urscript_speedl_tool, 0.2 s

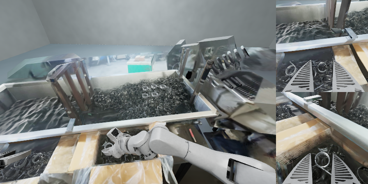R -173 646 341, -60 72 35, 51 1 86, 65. L -547 536 250, -2 72 69, 100 1 2, 64. Base. Camera 776, 0 59 81, 100 0 0

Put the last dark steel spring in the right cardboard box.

speedl(in_tool([0.002, 0.003, -0.007, 0.01, 0.00, 0.03]), a=5) # right
rq_move(114) # right
speedl(in_tool([0.000, 0.000, 0.000, 0.00, 0.00, 0.00]), a=5) # left
rq_move(115) # left
set_base([0.000, 0.000, 0.00])
